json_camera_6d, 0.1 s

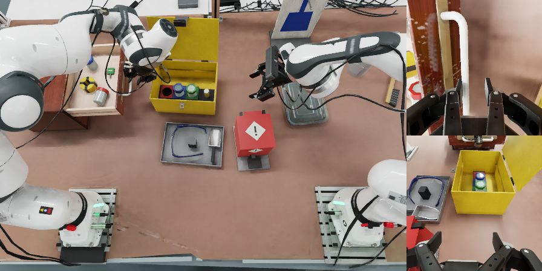R 188 -194 973, -66 18 73, 9 -95 31, 88. L -296 -233 1039, -54 29 79, 84 15 52, 34. Camera 1038, -5 -32 -95
{"right": {"position": [0.188, -0.194, 0.973], "rotation": [-0.741, -0.273, -0.613, 0.090, -0.946, 0.312], "gripper": 0.088}, "left": {"position": [-0.296, -0.233, 1.039], "rotation": [-0.030, -0.946, 0.324, 0.844, 0.150, 0.516], "gripper": 0.034}}

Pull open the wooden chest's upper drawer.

{"right": {"position": [0.188, -0.194, 0.973], "rotation": [-0.741, -0.272, -0.613, 0.090, -0.946, 0.311], "gripper": 0.088}, "left": {"position": [-0.302, -0.236, 1.025], "rotation": [-0.032, -0.946, 0.323, 0.847, 0.146, 0.512], "gripper": 0.034}}
